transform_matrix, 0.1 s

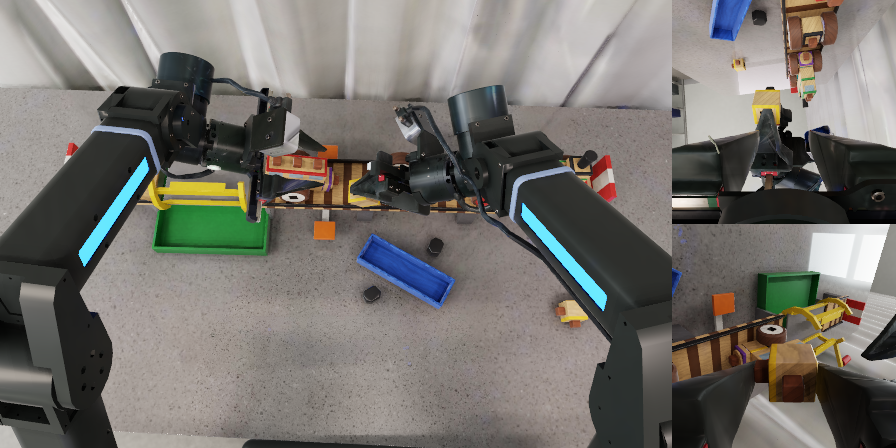R 413 -37 220, 13 75 -65, -6 66 75, 42. L 433 32 264, -2 -90 -44, 99 -8 12, 46. Camera 150 3 845, 33 1 -94, -1 -100 -1
right matrix: -0.990 -0.061 0.128 0.413 0.056 0.663 0.747 -0.037 -0.131 0.746 -0.653 0.220; gripper: 0.042
left matrix: 0.143 0.990 -0.015 0.433 0.434 -0.077 -0.898 0.032 -0.890 0.122 -0.440 0.264; gripper: 0.046

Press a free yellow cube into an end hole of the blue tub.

right matrix: -0.987 -0.076 0.139 0.423 0.063 0.615 0.786 -0.030 -0.145 0.785 -0.602 0.233; gripper: 0.000
left matrix: 0.152 0.988 -0.016 0.432 0.423 -0.080 -0.902 0.023 -0.893 0.131 -0.431 0.265; gripper: 0.047
